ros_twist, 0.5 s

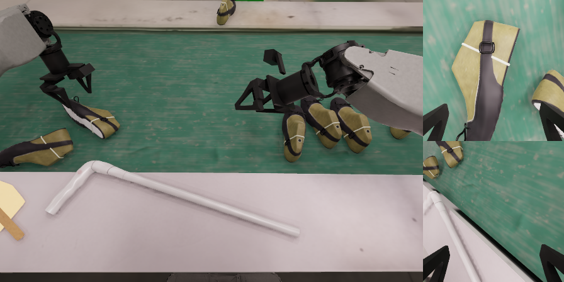R 525 -39 170, 16 70 -70, 40 -69 -60, 89. L 649 485 77, -26 -14 -95, -93 29 21, 89. Base. Head 0 57. Camera 161 62 565, 55 -1 -84, 0 -100 1

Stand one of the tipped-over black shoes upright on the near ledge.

right_twist: {linear: {x: 0.000, y: 0.000, z: 0.000}, angular: {x: 0.00, y: 0.00, z: 0.00}}
right_gripper: {position: 0.089}
left_twist: {linear: {x: 0.003, y: -0.001, z: -0.015}, angular: {x: -0.01, y: -0.01, z: 0.00}}
left_gripper: {position: 0.089}
cmd_vel: {linear: {x: 0.000, y: 0.000}, angular: {z: 0.000}}
head: {pan: 0.00, tilt: 0.00}
